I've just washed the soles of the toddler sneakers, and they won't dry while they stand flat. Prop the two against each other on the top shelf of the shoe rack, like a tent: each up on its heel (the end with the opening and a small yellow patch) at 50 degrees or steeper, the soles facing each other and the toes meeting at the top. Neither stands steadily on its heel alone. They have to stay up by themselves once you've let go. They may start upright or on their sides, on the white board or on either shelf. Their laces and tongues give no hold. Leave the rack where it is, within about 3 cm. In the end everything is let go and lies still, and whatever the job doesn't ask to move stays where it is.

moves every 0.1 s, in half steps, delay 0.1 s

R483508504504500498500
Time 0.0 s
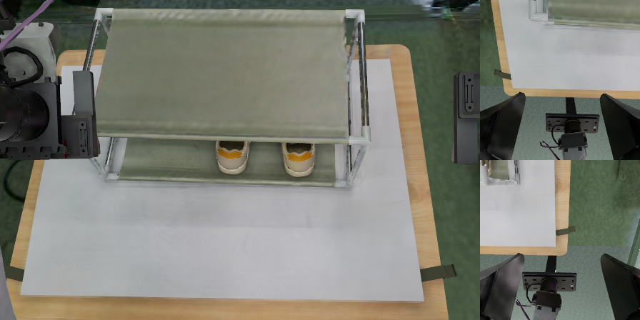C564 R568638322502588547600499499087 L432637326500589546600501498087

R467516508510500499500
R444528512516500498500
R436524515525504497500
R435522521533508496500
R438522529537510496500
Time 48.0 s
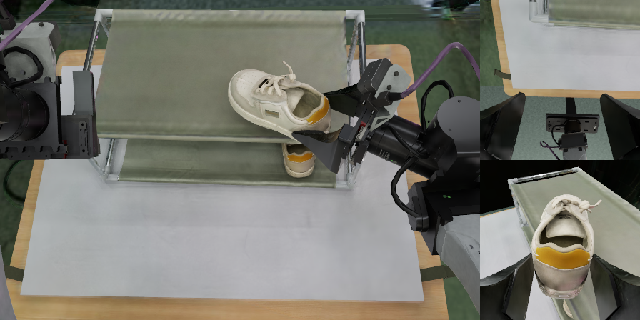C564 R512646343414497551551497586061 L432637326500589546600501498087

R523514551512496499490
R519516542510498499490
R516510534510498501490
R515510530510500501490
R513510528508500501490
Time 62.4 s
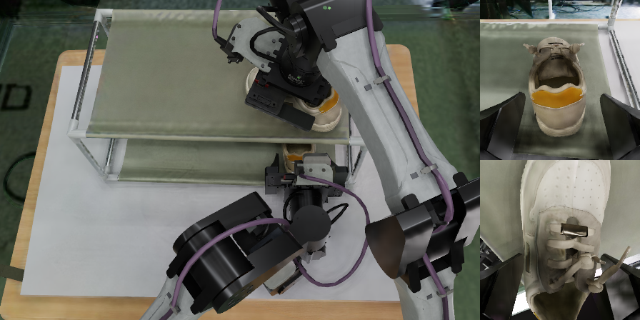C564 R512662356480594528540482590086 L515705353501503600600502499087

R508508479491500493460 L491502505500498500460
R508506481493500493460 L491504505500498500460
R506508483493500493460 L493504505498498500460
R508508483493500493460 L495502506498500500460
R508508481493500493460 L495504506498500500460
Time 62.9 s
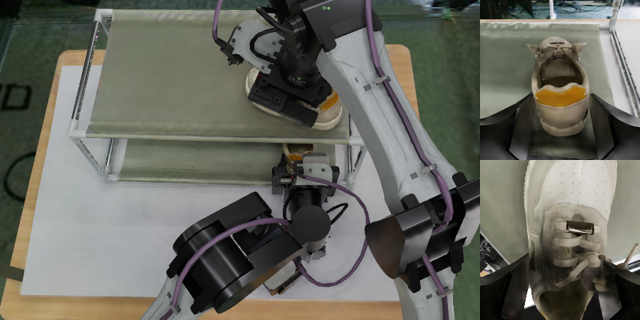C564 R512663356481594527540482590067 L514705353501503600600502499061

R508508481491500493490 L495504506
R508508481491500493490 L495504506
R508508481491500493490 L495504506
R508506483493500493490 L495502506
R506506483493500493490 L493504505
R506506483493500493490 L493504505
R508506483493500493490 L493502505
R508506483492500495490 L493502505
R506508483492500495490 L493504505
R506508483492500495490 L493504505
R508508483492500495490 L493504505
R506508483492500495490 L493504505
R506508483492500495490 L493504505
R508508483492500495490 L493502505
R506508483492500495490 L496502504
R506508483492500495490 L496504502
R508508483492500495490 L496504502
R506508483492500495490 L496504502
R506508483492500495490 L496504502
R506506485492500495490 L496504502
R508508483492500495490 L496504500
R506508483492500495490 L498504500
R506506483492500495490 L498502500
R506506483492500495490 L498504500
R506508483492500495490 L496504500
R508508483492500495490 L498492498500500500490
R506506485492500495490 L496480496
R506508483492500495490 L497470492502500498490
R506506483492500495490 L498460486502502496490
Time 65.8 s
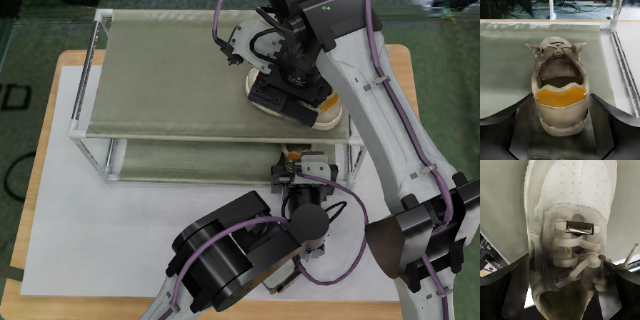C564 R512663356481594527540482590067 L514704354501503600600502499061

R506508483492500495490 L496450479504502496490
R506508485492500495490 L501440474507504493490
R506508483492500495490 L507432471507506491490
R506508483492500495490 L512426467509508489490
R506508483492500495490 L513434473509506489490
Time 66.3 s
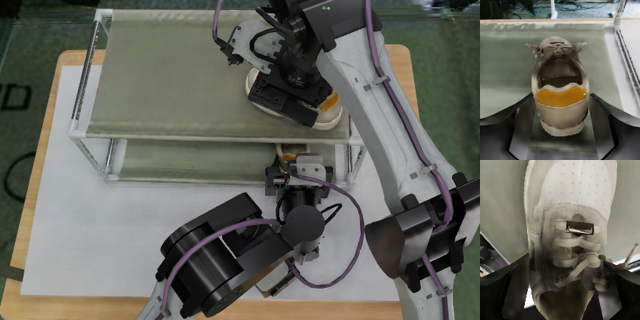C564 R512663356481594527540482590067 L511701351501504600600503499061

R508506485492500495490 L519446478509506491490
R506508483492500495490 L520458482507506491490
R506506485492500495490 L518460482507506493490
R506506485492500495490 L518460482507506493490
R506506485492500495490 L518458484507506491490
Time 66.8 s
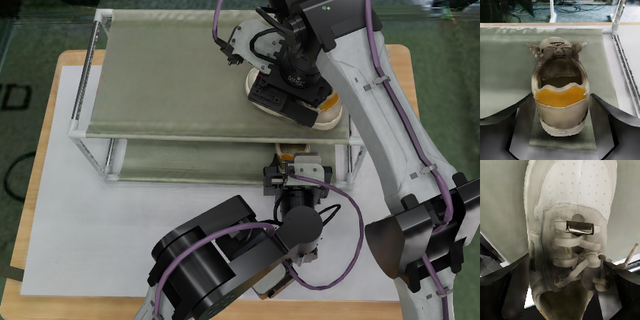C564 R512663356481594527540482590067 L511700351501504600600502499061

R506506485492500495490 L518458484509506491490
R506506485492500495490 L518456484509506491490
R508506485492500495490 L518456484509504491490
R506506485492500495490 L518456484509504491490
R506506485492498495490 L518456484509504491490
R506506487492498495490 L520456484509506491490
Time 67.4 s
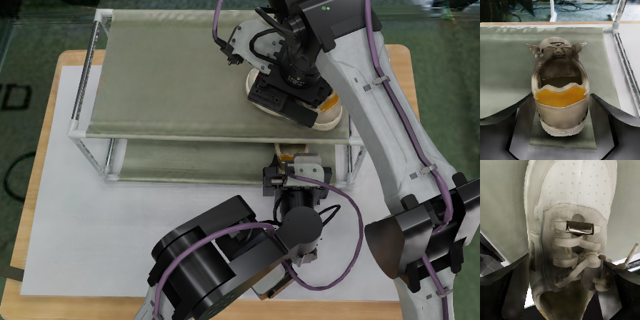C564 R512663355481594527541482589067 L510700351501504600600503499061

R506506487494498495490 L520456484509506491490
R505506489494498495490 L517458488509504491490
R505508491494498495490 L511462491507502491490
R505508491494498495490 L511464491507502491490
R505506491494498495490 L511464491507502493490
R505506491494498497490 L511466491507502493490
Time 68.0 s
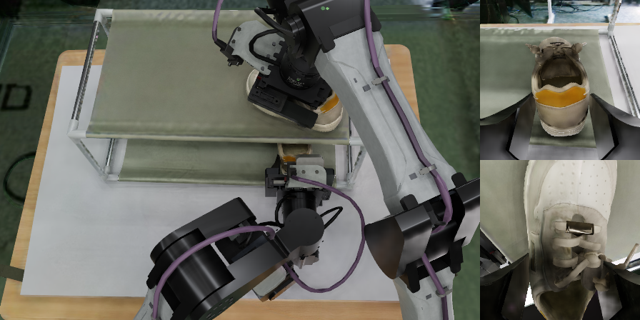C564 R512662355482595527541483590067 L512699350503503600600502497061

R505506491494498497490 L511466491507502493490
R505508491494498497490 L509466491507502493490
R505508491494498497490 L511466491507502493490
R505508491494498497490 L511466491507502493490
R505508491494498497490 L511466491507502493490
R505508491494498497490 L509466491507502493490
R505508491494498497490 L509466491507502493490
R505506491 L507470493507502493490
R505506491 L505478494505502494490
R505506492 L505480494505502494490
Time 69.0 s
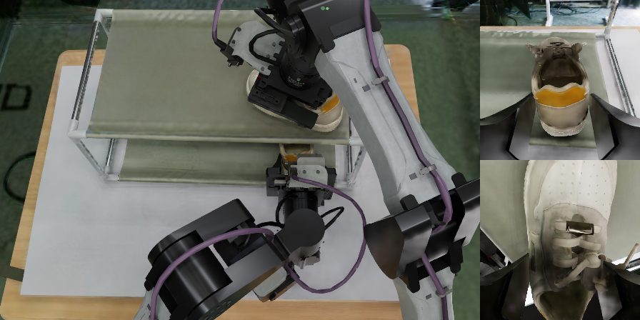C564 R513663355482595526541483590067 L512697349503503600600501497061

R505506492 L505478494505502494490
R505506492 L505478494505502494490
R520496484 L500478468502506498490
R537486476 L497476439498512502490
R545474473498498500490 L493472415496518504490
R550462469500496504490 L494470411496518504490
R547452475503498508490 L491478417496516504490
R536442486508496515490 L489486416493516505490
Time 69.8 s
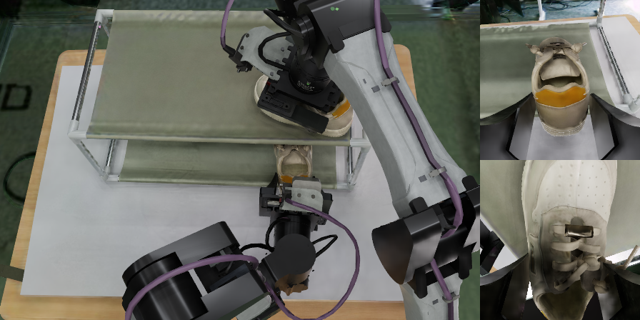C564 R517662352484596523539485591067 L510694336512506599599504488061

R523430492516494522490 L485490414493518507490
R510422501521492526490 L485490416493518507490
R492414513530490536490 L489486416493518507490
R481410522534488542490 L491486415493520509490
R477418526534490538490 L493492437495514508490
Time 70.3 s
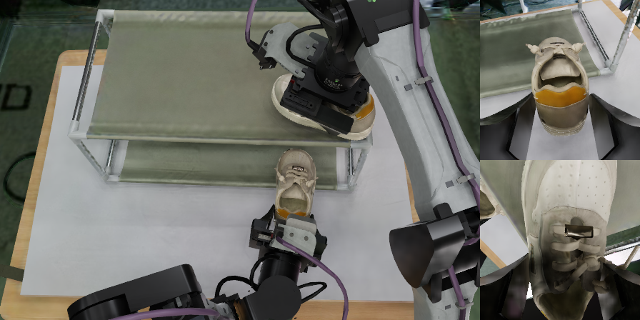C564 R523657348477595521539490591067 L509690317528511595595508471061

R475420529536488540490 L492488445495514509490
R470420535539488545490 L494484447497514512490
R469418543545486551490 L494466443497516510490
R468412551548486554490 L496456445499518508490
R463406558552486556490 L489454456499518510490
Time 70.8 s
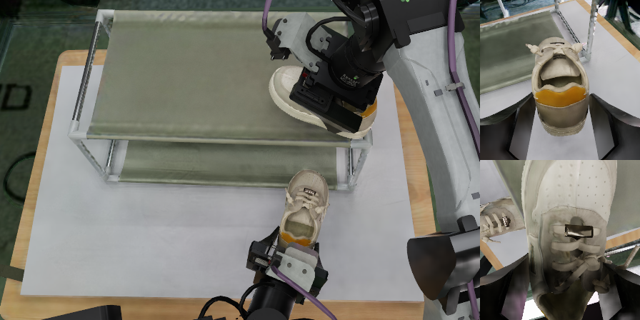C564 R522654347462590522539493592067 L510683306539511591591507460061

R459404564552484556490 L486458462498518514490
R461402564552484556490 L483460468498522518490
R463400564552482556490 L485458468498528518490
R465396561552480558490 L485452476498532518490
R467390559552478558490 L484442482500534516490
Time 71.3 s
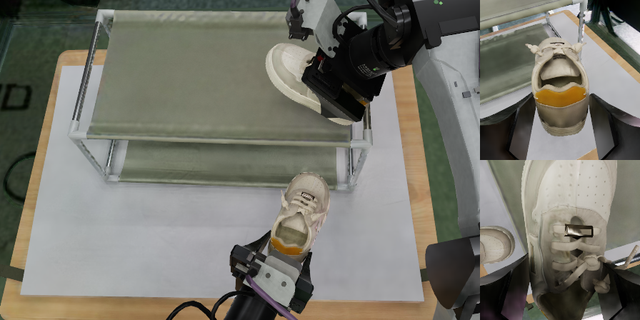C564 R520650354439574529538496592067 L505669299551511585585506448061

R470390551552476556490 L479444494501532512490
R473392543552476556490 L473450503503530512490
R478404536552476554490 L471462511503528510490
R483404528553476552490 L472462513503528508490
R487400523559478551490 L474458513504526502490
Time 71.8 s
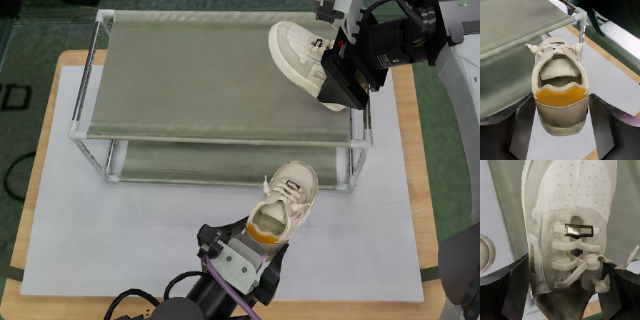C564 R519649358421555529535500594067 L495660303559512580580507440061

R490396519561478549490 L476450513506526499490
R491400513561478545490 L477440511508528497490
R493402511562480543490 L477434511511528495490
R493410505558482539490 L479426508515528494490
R494412499555484534490 L483424504517530492490
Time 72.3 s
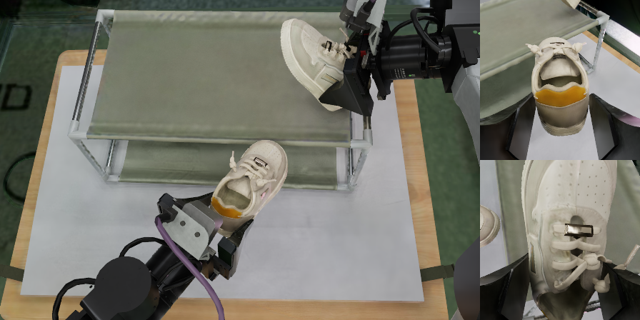C564 R520650358412536530531497595067 L485655310560512579579506439061

R492412499553482530490 L485422504517530492490
R490414497549482528490 L485420506519530494490
R487422494546482523490 L487416513521532494490
R487428492542482521490 L486420521521532494490
R483434494538484518490 L484424536521530494490
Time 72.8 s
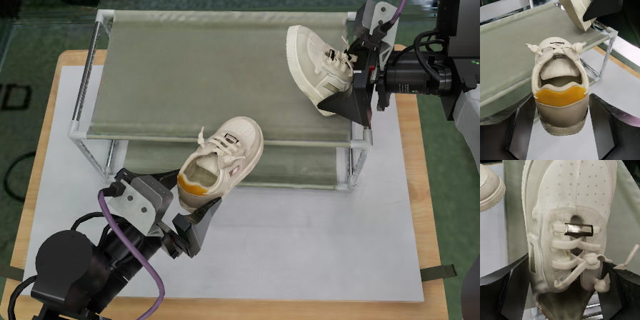C564 R519651356407522529528493596067 L474647317565507576576503435061

R481442494532484516490 L481420542523530492490
R483444494531486513490 L493418531525528493490
R486444496527488511490 L490420537527528495490
R488444497527488511490 L485428545525528497490
R491444495527488509490 L483432540524522499490
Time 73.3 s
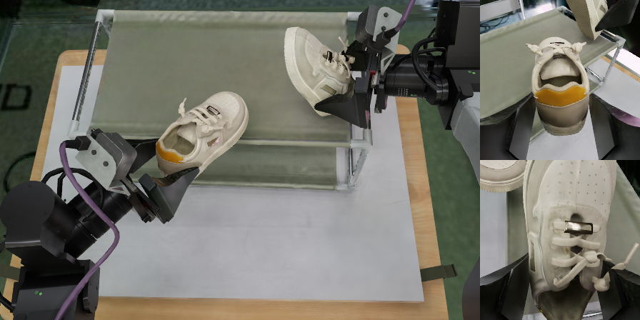C564 R518651356406518528526491596067 L468643327571504570570499429061

R491444495527488509490 L480440550522522500490
R491444495527488509490 L480454554518522502490
R491444495527488509490 L485454543520518504490
R491444495527488509490 L485470549518516504490
R491444495527488509490 L486484553515518506490
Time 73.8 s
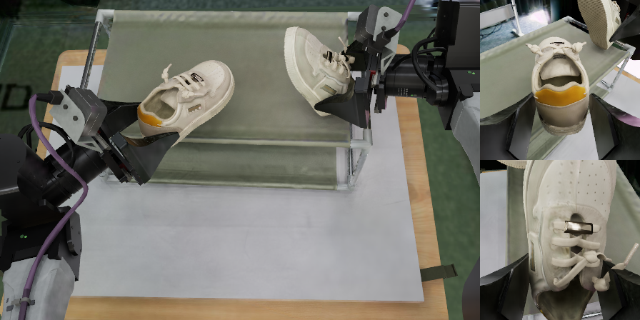C564 R518651356406518527526491596067 L463641338576502565565499424061

R491444495527488509490 L485488549514516504490
R490446497525490507490 L485508547512512503490
R492450499524492505490 L489520541512512503490
R496458500520496504490 L494514536512512503490
R498464504518496502490 L492520533510508503490
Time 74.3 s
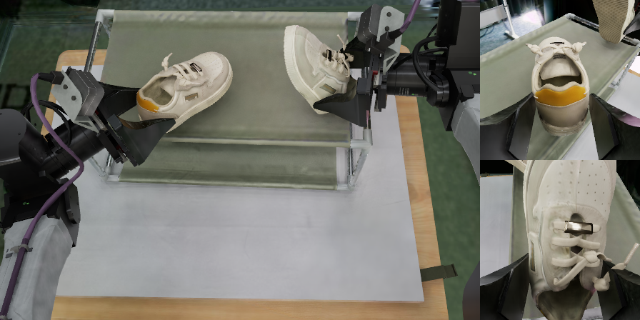C564 R517648355404514525523488597067 L460648347580503560560497420061

R498468504518498502490 L493514527514506504490
R498470504516498502490 L493516525514506504490
R498470504516498502490 L494514521510506503490
R498472504516498502490 L492514517508504503490
R498472504516498500490 L492512517506504503490
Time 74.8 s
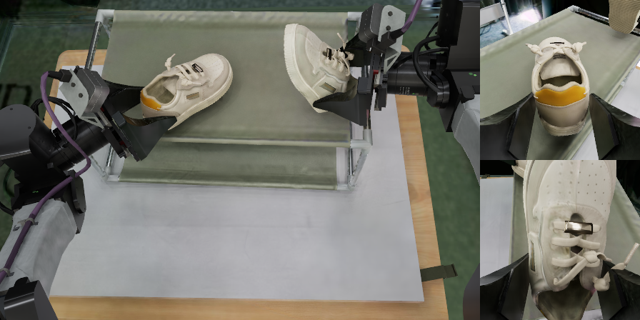C564 R517647355404513525523488596067 L460653351581502559559498419061

R498474504514498500490 L492512517506502503490
R498472502514498500490 L492512519506502503490
R498472502514498500490 L492506515508502503490
R498472502514498500490 L492508515508502503490
R500472502514498500490 L492508515508502503490
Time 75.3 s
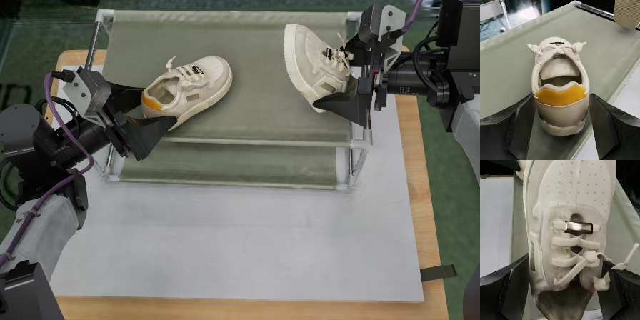C564 R517647355404513525523488596067 L459656353581502559559497419061

R498474502514498500490 L492510515508502503490
R498472502514498500490 L492508513508502503490
R498472502514498500490 L493502509508502503490
R500472502514498500490 L493500507506502503490
R498472502514498500490 L493500507506502501490
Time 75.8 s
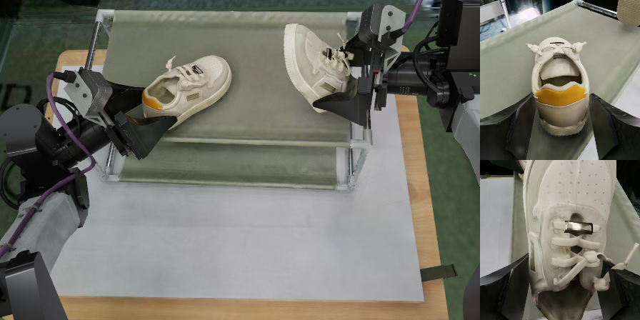C564 R517647355404513525523488596067 L459657354581502559559498419061

R498474502514498500490 L495500508506502501490
R498474502514498500490 L495502508506502503490
R500472502514498500490 L495502506
R498472502514498500490 L495502506
R498472502514498500490 L495504506
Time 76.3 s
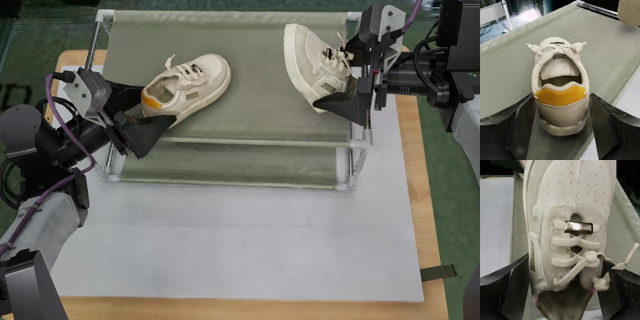C564 R517647355404513525523488596067 L458657354581501559559499419061

R498474502514498500490 L495502506
R498472502514498500490 L495502506
R500472502514498500490 L495502506
R498472502514498500490 L495502506
R498472502514498500490 L495504506
R500472502514498500490 L497502506
R500472502514498500490 L498500504
R498472502514498500490 L498498504
R498472502514498500490 L498500504
R498472502514498500490 L498498504
R500472502514498500490 L498500504
R498472502514498500490 L498500504
R498474504514498500490 L498498504
R500476504514498500490 L498500504
R500476504514498500490 L498500504
R500476504514498500490 L498498504
R500476504514498502490 L498498504502502500528
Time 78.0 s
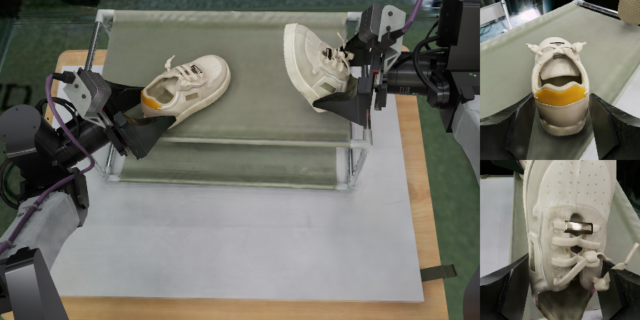C564 R517647355404513525523487596067 L458657354581502559559499419061

R500476504514498502490 L498498504502502500528
R500476504512498499490 L498500504502502500525
R500480504510500499490 L498502504
R500482504510500499490 L500502504
R500484504508500499490 L500504504
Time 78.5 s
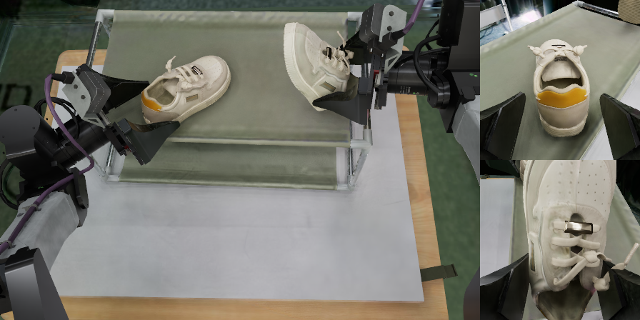C564 R517646355404512524522485596067 L458657354581501558558501419087

R500484504508500499490 L498504504
R500484504508500499490 L486498496500496500500
R500484504508500499490 L475492489502492502500
R500484504508500499490 L468488482502490504500
R500484504508500499490 L471484473501490508500
R501486506508500501490 L479490472495494509500
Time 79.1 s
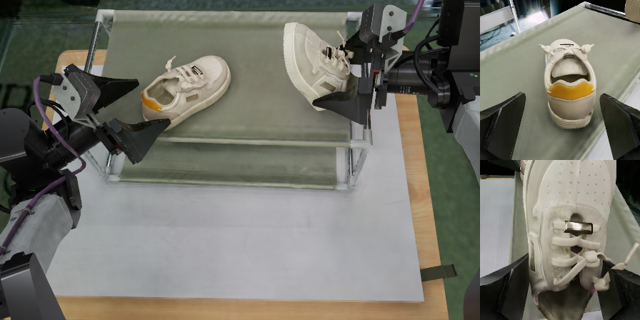C564 R517646355404512524522484596067 L453653353578500563563506422087

R501488506506500501490 L487504474489496509500
R501490506 L490514479483498510500
R502492504 L492510483483500510500
R502492504 L492502483483500512500
R502494504 L492504481482500514500
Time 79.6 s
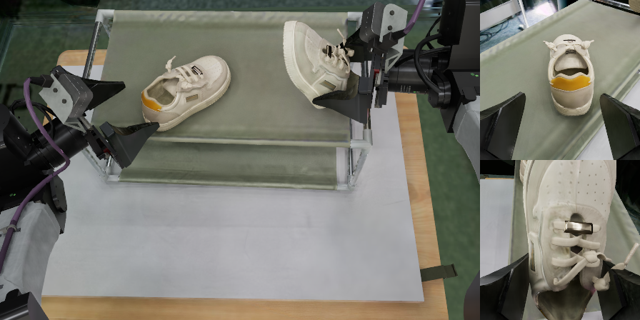C564 R516645355404512524522483596067 L450652351576508565564508424087

R502494504 L492506479480500514500
R502494504 L492510479480500514500
R502494504 L492512479478498516500
R502494504 L490510477478496518500
R502494504 L489510475476496519500
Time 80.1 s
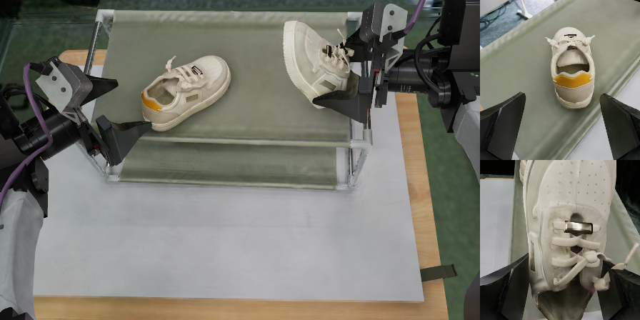C564 R517645355404512524522483596067 L448650350575520564563510423087

R502496504 L489512473474496521500
L489514471471496525500
L489520469467496527500
L491528469462498532500
L492536467456496535500
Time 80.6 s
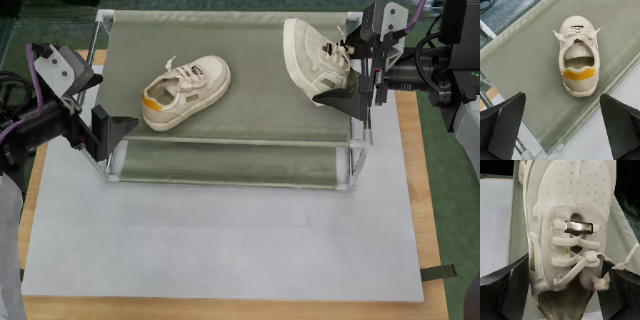C564 R516644355404511524522481596067 L444645349567536565564516425087

L498540466451498539500
L498542464451498541500
L498544464449496543500
L498548464449496545500
L498550464449494547500
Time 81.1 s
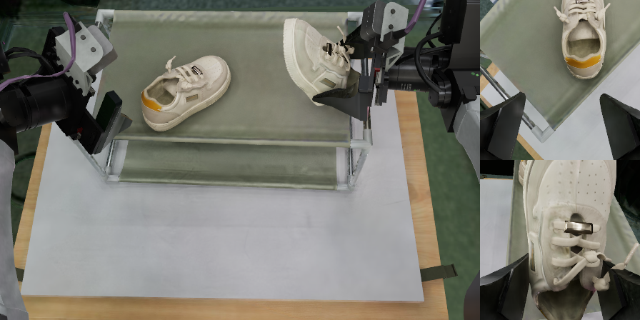C564 R516644355404511524522481596066 L443646349552563557562518424087

L496550465451494547500
L496552467451494547500
L493550469453492547500
L495548469455492545500
L494544467457490542500
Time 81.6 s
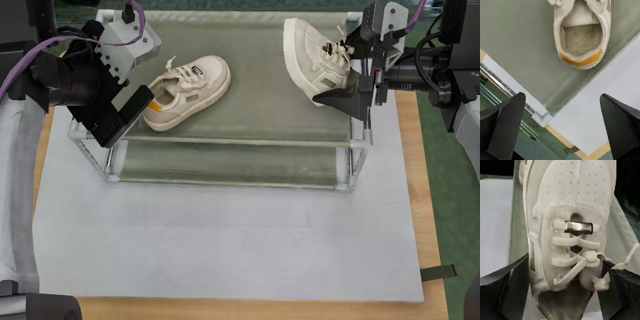C564 R516644355404511524522481596067 L445651349530585543557520421087

L492536467464492530500
L489532469469492527500
L491530469469492525500
L499526474471494525500
L501526474472494521500
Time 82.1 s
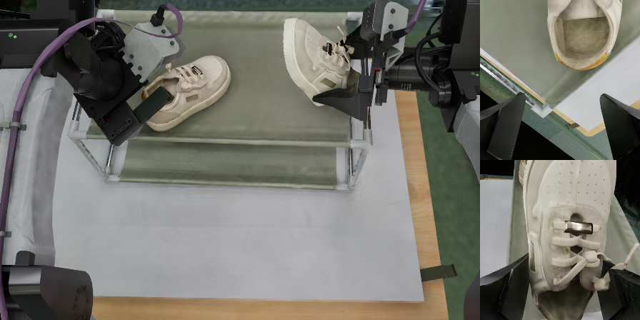C564 R516644355404511524522481596067 L444654349516592536557521420087

L499524472476494515500
L495518469479494512500
L497514470483496508500
L499514474483498506500
L503514474483498504500
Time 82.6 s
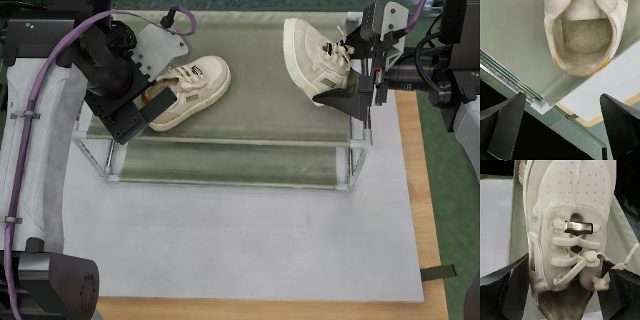C564 R516644355404511524522481596066 L444655349509594532557521421087

L503514474483500504500
L503516476483500504500
L503516476485500504500
L503516476485500504500
L503516476485500504500
L503516476485500504500
L503516476485500504500
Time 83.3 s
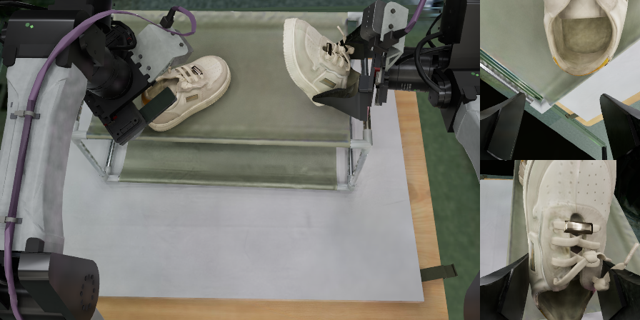C564 R516644355404511524522481596066 L444655349509595531557521420087

L502516478486500502500
L502514482488498503500
L499512488492498501500
L501506492494498501500
L501506494
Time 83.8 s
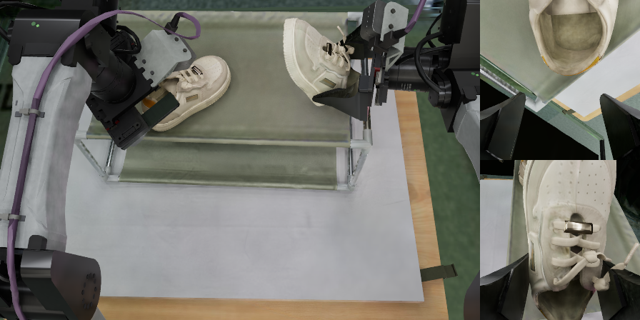C564 R516644355404511524522481596066 L444657347507596527557518420087

L501506494
L500504496
L500504496
L500504496
L500504496
L500504496
L500504496
L500504498
hold
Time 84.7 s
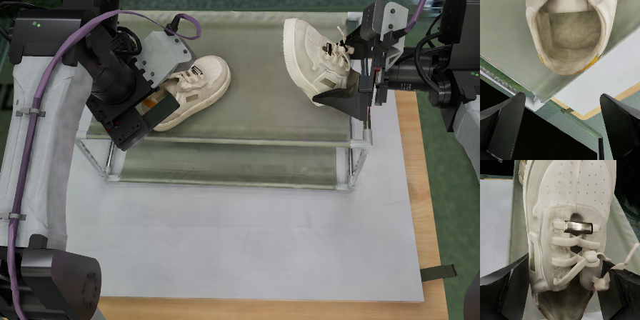C564 R516644355404511524522482596066 L444657346507596526557517420087

hold
hold
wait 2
L521506512500504500500
L540512524500506500500
L554518538500506500500
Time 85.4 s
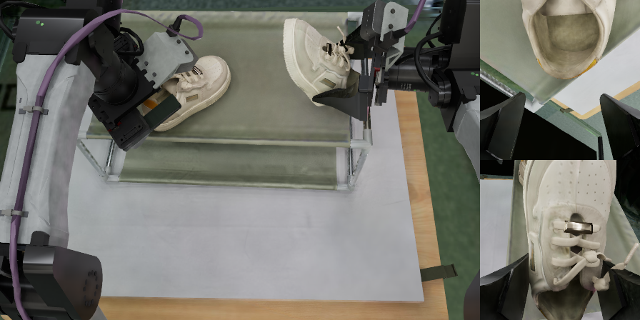C564 R516644355404511524522482596066 L447658347507597524556516418087

L554518542
L540512539
L530506534506498499500
L525502529506496499500
L523502529506498499500
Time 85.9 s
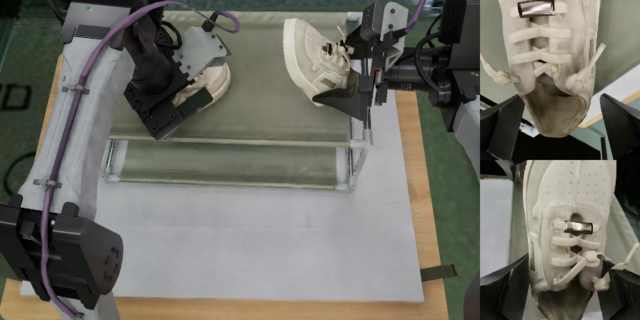C564 R516644355404511524522482596066 L456662352508597522554514417087

L521502528506498499500
L513502524506498499500
L512500521506498499500
L512500521506498499500
L515502524
